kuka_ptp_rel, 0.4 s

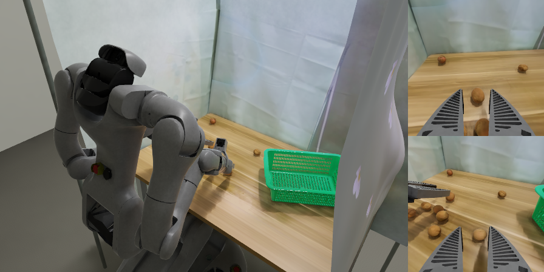R joints -103 -5 -17 -148 -21 -64 20, 412 -61 68, 69 31 -65, 41 -91 0, 58. L joints 95 2 15 -136 -4 56 14, 501 115 69, 82 -8 -57, -9 -100 0, 58. Camera -465 -681 951, 63 53 -56, 64 -77 0

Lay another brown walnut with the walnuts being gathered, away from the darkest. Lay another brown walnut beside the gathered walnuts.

R: PTP_REL {A1 -0.37, A2 1.11, A3 0.62, A4 0.17, A5 -2.03, A6 0.56, A7 1.51}
R: GRIP(60.5)
L: PTP_REL {A1 -1.85, A2 -0.45, A3 0.21, A4 1.15, A5 -0.13, A6 1.22, A7 -0.13}
L: GRIP(59.9)
